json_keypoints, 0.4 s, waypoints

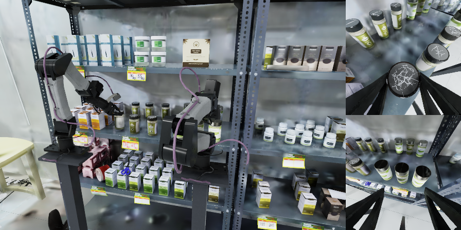R 206 -289 179, 86 20 -48, 22 -98 0, 80. L 343 220 109, 54 -59 -60, -72 -69 3, 56. Camera -730 -366 477, 93 22 -31, 23 -97 0
{"right": {"points": [103.2, -312.3, 236.2, 195.0, -240.0, 179.2, 217.1, -337.4, 178.8]}, "left": {"points": [277.8, 291.0, 181.0, 315.2, 193.9, 110.2, 370.1, 246.3, 108.0]}}

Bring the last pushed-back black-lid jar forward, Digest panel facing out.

{"right": {"points": [103.3, -312.2, 236.2, 195.0, -239.7, 179.1, 217.1, -337.7, 178.6]}, "left": {"points": [265.0, 263.1, 192.9, 346.1, 195.9, 127.5, 369.6, 253.2, 127.3]}}
